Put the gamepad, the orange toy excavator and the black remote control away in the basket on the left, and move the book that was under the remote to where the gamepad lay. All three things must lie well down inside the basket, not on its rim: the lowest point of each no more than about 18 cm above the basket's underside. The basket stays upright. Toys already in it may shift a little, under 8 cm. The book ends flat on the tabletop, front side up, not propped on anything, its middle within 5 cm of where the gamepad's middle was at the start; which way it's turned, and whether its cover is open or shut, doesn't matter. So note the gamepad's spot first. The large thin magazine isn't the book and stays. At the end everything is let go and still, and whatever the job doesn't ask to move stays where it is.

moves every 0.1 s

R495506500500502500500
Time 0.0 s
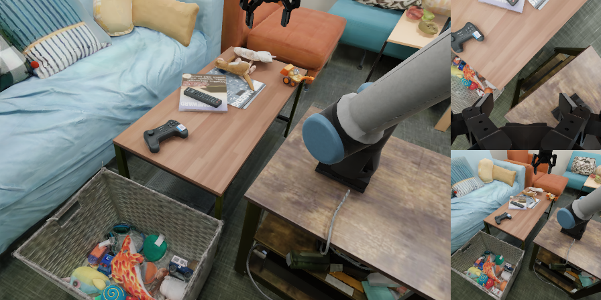C545 R533577433502600498597499525085

R489511501501504500500
R475526501502510499500
R463539502503514499500
R448556502504520499500
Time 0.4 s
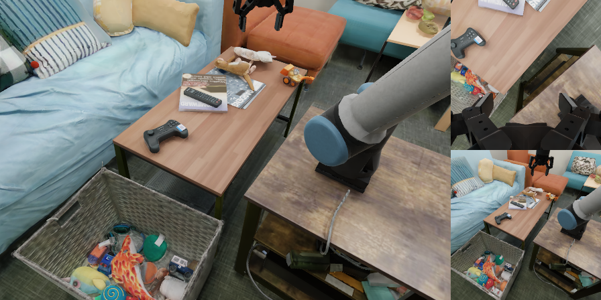C545 R527582434502600500598499519085

R437569502505524498500
R430578502506528498500
R425583502506530498500
R423586501506531498500
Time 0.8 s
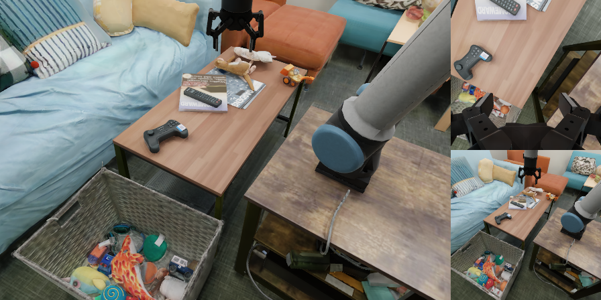C545 R511598436503600504600497497085

R422587501506531498500
R422588501506531498500
R421587501507531498500
R421587502507531498500
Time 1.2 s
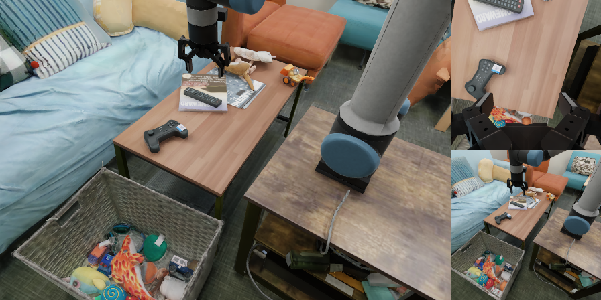C545 R492618437506600508596496471085

R420587502507531498500
R420587502507531498500
R421587502507531498500
R426581502506529498500
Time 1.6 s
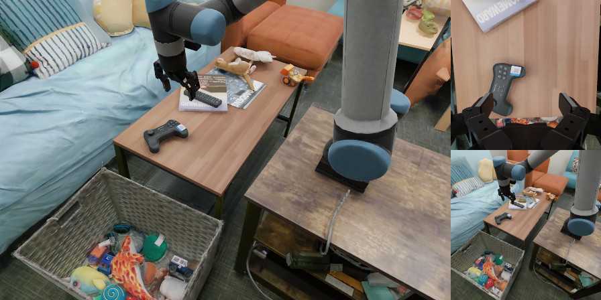C545 R473639438510599511585497447085

R431576502506527498500
R444563501505522499500
R455551501504518499500
R469537500503513499500
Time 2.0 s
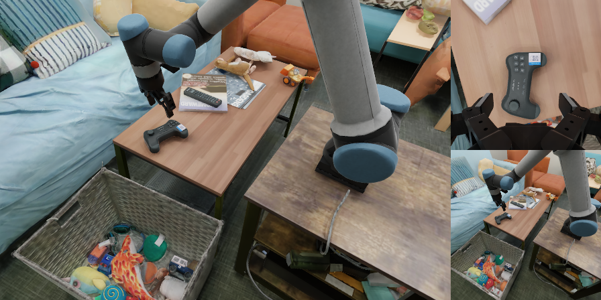C545 R458654439514598513573499431085

R479526500502509499500
R487517500501505499500
R493510499501503499500
R497506499
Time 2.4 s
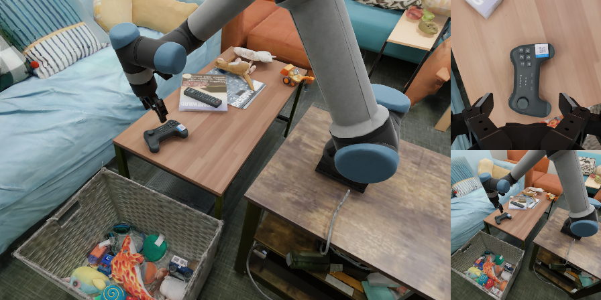C545 R454658439515598514569500427085

R500504499
R501503499
R501503499
R501503499
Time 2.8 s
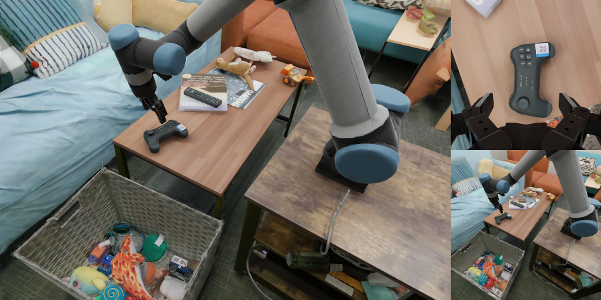C545 R453659439515598514568500427085

R501502499
hold
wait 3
R501509501
R502518502
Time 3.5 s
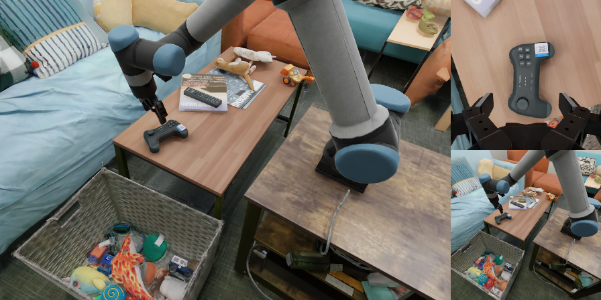C545 R454660439515598514568500427085

R504532504500501500500
R507544506
R508547506
R509547507499502500500
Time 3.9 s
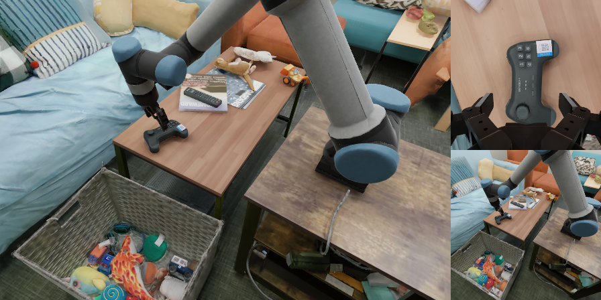C545 R454668440515598514568500426085

R508544506499501500495
R508541506499501500495
R507537506500501500494
R507533505
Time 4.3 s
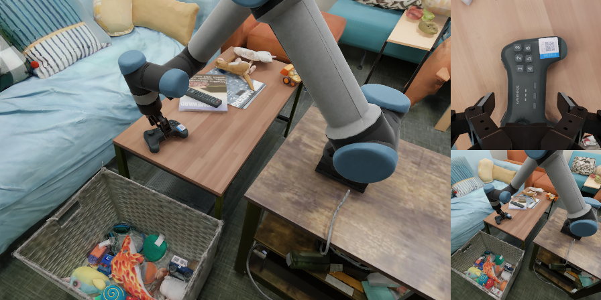C545 R456678441515598514567500426081

R506524504
R505516503
R504509502500500500460
R503505501500500500460
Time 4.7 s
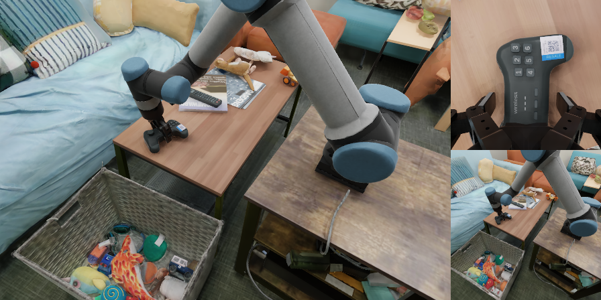C545 R457683442515598514567500426079

R502502501500500500460
hold
R500499500500500500460
R500498500500500500460
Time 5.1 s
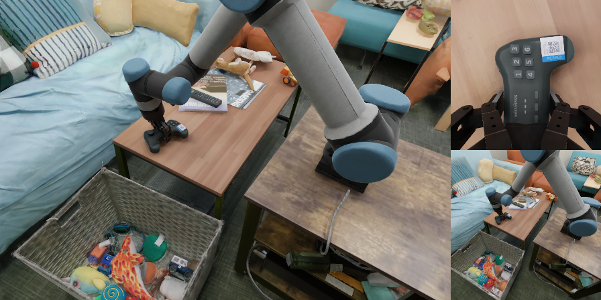C545 R457683442515598514567500426053

R500497500500500500460
R500497500500500500460
R500497500
R500497500
R500497500
R500497500
R500486500
R500475500
R500452495499498499490
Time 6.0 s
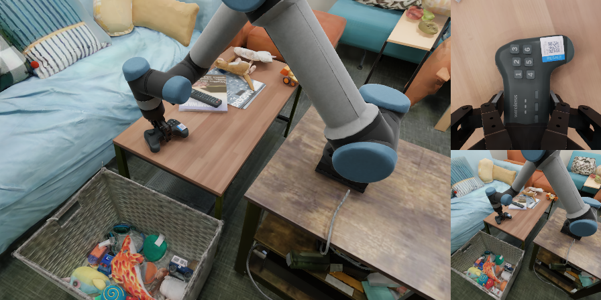C545 R458682442516598514567500426053

R499431491498497498490
R498423469497495498490
R497420449497494497490
R495436425497493497490
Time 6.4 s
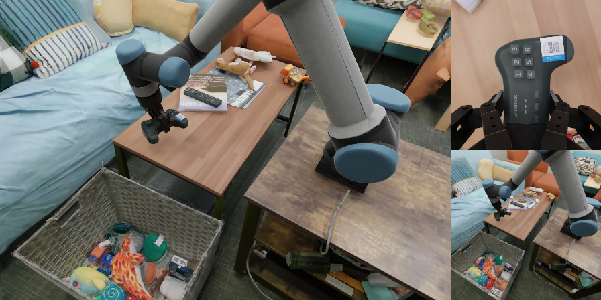C545 R458666436518598512569497428053

R494453407496492497490
R494469395496492496490
R495481389496492496490
R495487385496492496490
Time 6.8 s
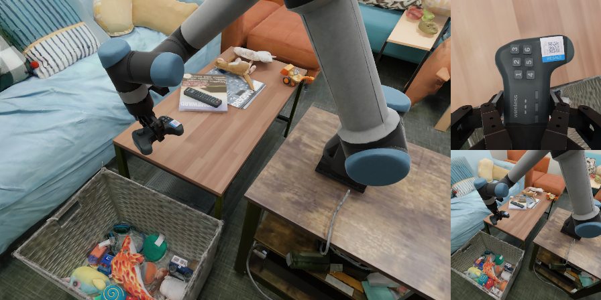C545 R456659413520597510574492433053

R495490384496492496490
R494494384496492497490
R494497383496493497490
R494508385496493497490
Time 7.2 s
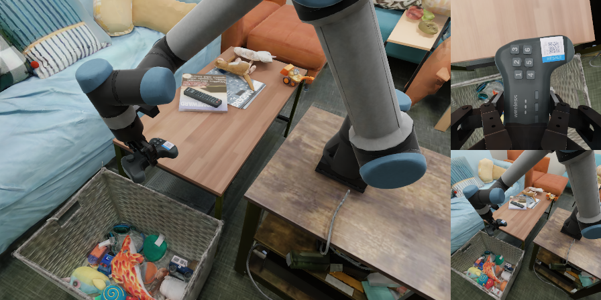C545 R455658386523597508577487438053

R495518387496493496490
R495536395496492496490
R496552403496492496490
R497570420496492496490
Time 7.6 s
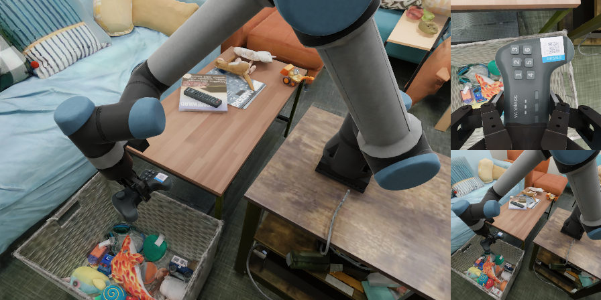C545 R454667361526596507581482444053

R497584434496492496490
R497595453496492496490
R497602467496492496490
R498607479496492496490
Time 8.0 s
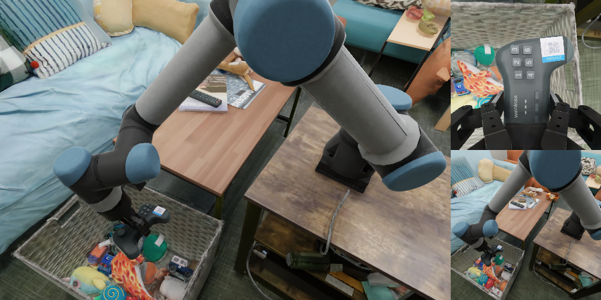C545 R454689349529595505583477450053

R498609487496492496490
R498610491496493497490
R498611492496494498490
R498611492497496499490
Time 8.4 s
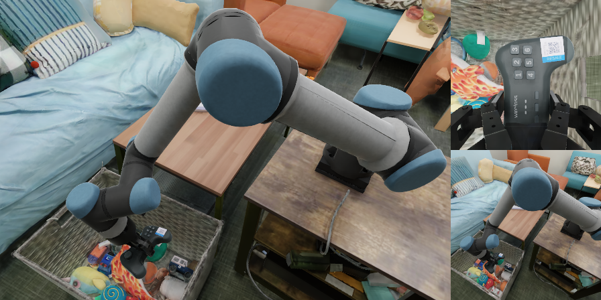C545 R454716347532595504585473455053

R499612491498498499490
R499612491
R499612490
R499610490
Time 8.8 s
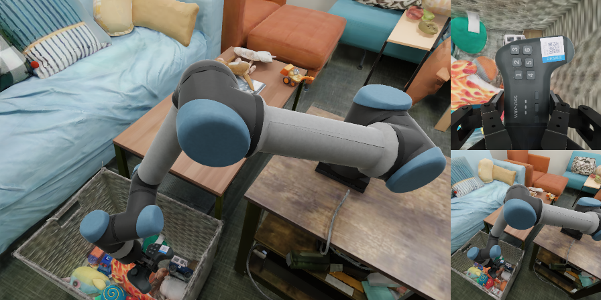C545 R455744346533594503585472456053

R499607489
R498595490
R498584491
R498564492
